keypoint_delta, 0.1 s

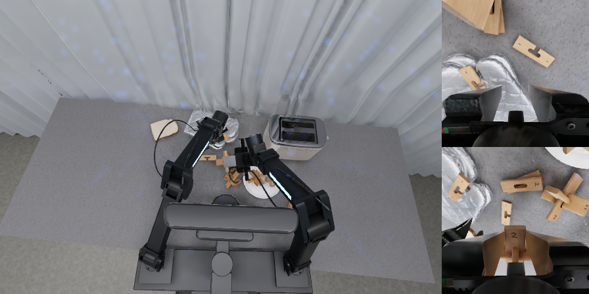R 71 899 320, -46 85 25, 12 34 -93, 27. L -38 955 429, -10 98 20, -85 2 -53, 41. Camera 1054, 1 92 39, 100 -1 0

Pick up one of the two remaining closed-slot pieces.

R501485493508515472506501493 L499503498495498495494501496
